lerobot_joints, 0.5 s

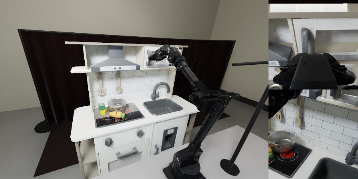R joints -8 -11 -18 4 49 -4, 365 -45 317, 94 -8 -34, -8 -100 0, 39. Camera -197 337 396, 84 -40 -37, -42 -91 3
{"j1.pos": -7.9, "j2.pos": -10.7, "j3.pos": -17.9, "j4.pos": 3.8, "j5.pos": 48.6, "j6.pos": -4.2, "grip.pos": 75}

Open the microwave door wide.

{"j1.pos": -7.0, "j2.pos": -8.0, "j3.pos": -20.6, "j4.pos": 4.2, "j5.pos": 46.5, "j6.pos": -4.2, "grip.pos": 74}
